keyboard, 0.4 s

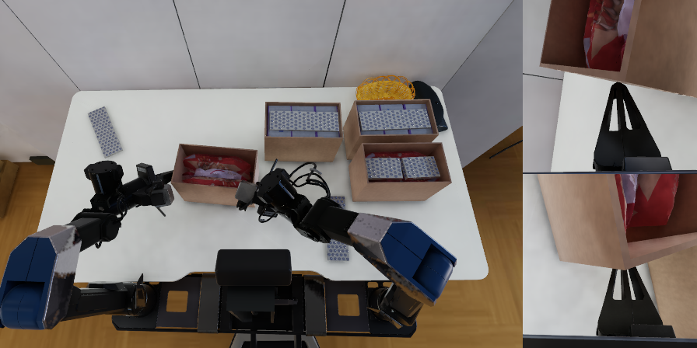R -16 769 288, -46 67 58, 30 -50 81, 0. L -235 762 319, 64 46 62, 14 72 -68, 0. Camera 861, -1 92 38, 100 2 0

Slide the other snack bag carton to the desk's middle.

R> d35 f1 s14 q3 L> d33 r2 s30 i1 q3
